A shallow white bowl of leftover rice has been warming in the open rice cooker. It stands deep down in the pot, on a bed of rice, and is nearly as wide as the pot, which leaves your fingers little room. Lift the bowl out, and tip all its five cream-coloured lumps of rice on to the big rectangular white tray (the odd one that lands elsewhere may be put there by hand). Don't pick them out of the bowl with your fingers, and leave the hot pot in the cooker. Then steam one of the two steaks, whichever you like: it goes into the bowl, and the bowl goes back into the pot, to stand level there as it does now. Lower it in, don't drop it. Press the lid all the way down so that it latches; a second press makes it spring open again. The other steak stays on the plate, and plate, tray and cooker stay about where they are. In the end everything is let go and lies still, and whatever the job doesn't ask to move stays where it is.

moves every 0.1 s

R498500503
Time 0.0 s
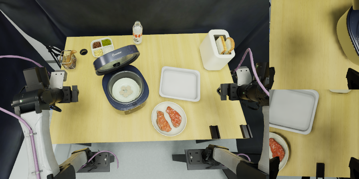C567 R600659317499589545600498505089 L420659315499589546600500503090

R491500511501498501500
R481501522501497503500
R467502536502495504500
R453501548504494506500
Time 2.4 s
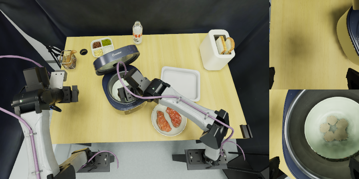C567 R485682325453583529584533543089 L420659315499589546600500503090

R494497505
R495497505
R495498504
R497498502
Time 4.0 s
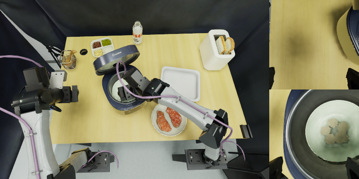C567 R483683326451582530583534543076 L420659315499589546600500503090

R473523505495481506470
R471526504493478507480
R472523503493476509470
R471519501493475510480
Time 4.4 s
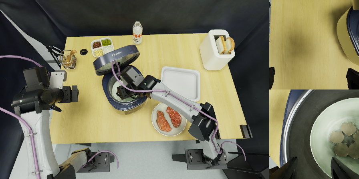C567 R475693328444582514574541554038 L420659315499589546600500503090

R474520496493478508481
R477522493493481506490
R485526488493486502495
R491525487493490499500
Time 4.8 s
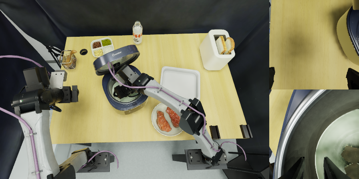C567 R468700329439579503564547561024 L420659315499589546600500503090

R496522487493494497500
R498513490495495498500
R498511490495496498500
R497511491495496497500
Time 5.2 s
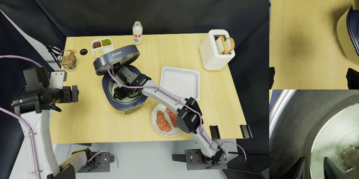C567 R468705329441581499564548560024 L420659315499589546600500503090

R497513492495496497500
R498515491494496496500
R500516489494496496500
R499514489494496496500
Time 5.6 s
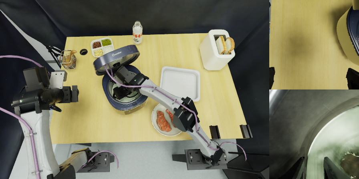C567 R467708330443582497565547559024 L420659315499589546600500503090

R499513489495496496500
R499510489495496497500
R501509488496496497500
R502507488496496497500
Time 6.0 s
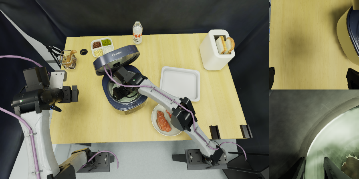C567 R466709329445583496566547559024 L420659315499589546600500503090

R501507489497497498500
R501506490497497498500
R501507490497497498500
R501506490497497498500
R501507490497497498500
R500506490497497499500
R500506490497497499500
R500506490497497499500
R500506490497497499500
R500506490497497499500
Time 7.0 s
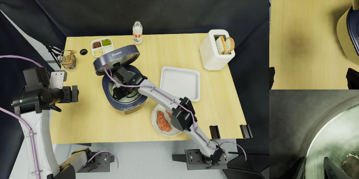C567 R466709329445583495566547559024 L420659315499589546600500503090

R501506491497497499500
R501506492497497498500
R501505493498498499500
R500504495
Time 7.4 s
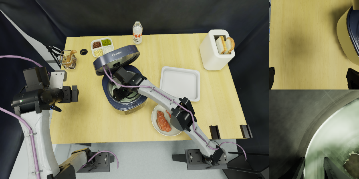C567 R467711328446584493566547559024 L420659315499589546600500503090

R499502496
R499500496
R499500497
R499500496
R499500497
R499500496
R499500497
R499500496
R499500496
R499500497
R500499497500498499494 L504506495501508500500
R500499497501498499494 L508512490501516499500
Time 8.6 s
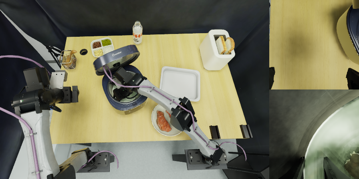C567 R467711328446584493566547559022 L420660314500589546600500500090

R501499497501499499477 L513516485502524498500
R500500498500499499478 L515514485505527498500
R503487496501497500479 L517512486506530498500
R507477494502496501481 L518513487507531498500
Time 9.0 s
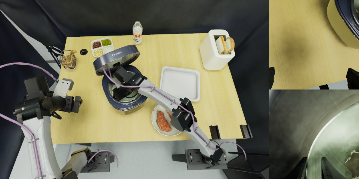C567 R467708328446584495565545561016 L423666308512589544597499477090

R510469491504494501483 L518513488507532497500
R512460490504493502485 L519514487507532497500
R512456491508496501488 L520513486507532497500
R511451492513499499490 L521514484506532496500
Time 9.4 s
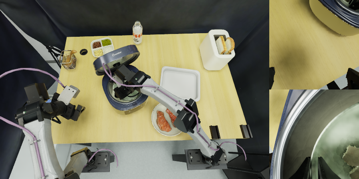C567 R470700327447585498562541567008 L427672304525587542587499451090

R508444493518502499491 L521512484505530496500
R504438492521503499493 L521511484504528496500
R503443494520503499495 L519508486504524496500
R509438501521506500495 L522508487503522495500
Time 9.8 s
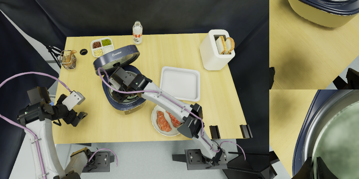C567 R469691322450586508563529572005 L431675301535586537572501430090

R515430508522509501495 L525508486503522495500
R518425511523510502495 L527508487502520495500
R527426514520512502495 L537505488502520495500
R536432516516514501495 L545501489503519495500
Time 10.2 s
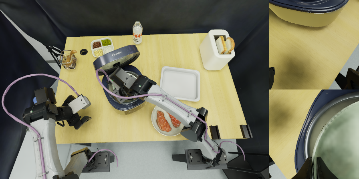C567 R473680322454586523567517572005 L438678299542586530556502417090

R542441518513516500495 L548499491503518495500
R548452522509518500495 L543498494503514496500
R552461526506519501495 L538498497502510496500
R554467529504519501495 L533499498501507496500
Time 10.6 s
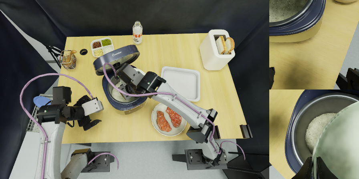C567 R484674326461587530576512564005 L452678297548584524538505408090

R554475529502519502495 L531500498501506496500
R550481527501519503495 L529500498501506497500
R547484524501518504495 L528500498501506498500
R544482525501517507495 L527500499501506498500
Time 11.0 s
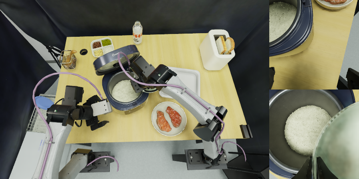C567 R499677334469590530586513549005 L462678296552583521528506404090

R541480527502517510495 L527501500501506499500
R537479527503517512495 L526502501500506499500
R536479528503517514495 L527503501500506499500
R534480528503516516495 L528502502500506499500
